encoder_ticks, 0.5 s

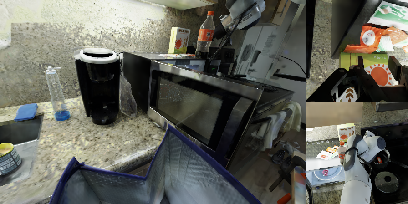R joints 5 25 -38 -85 65 133 -66, 774 -266 345, 75 17 -64, -16 98 6, 44. Camera 338 583 365, 61 -66 -43, -71 -70 7
2108,2333,1620,1083,2786,3562,1294,44

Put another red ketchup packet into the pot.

2105,2346,1632,1056,2819,3588,1254,44
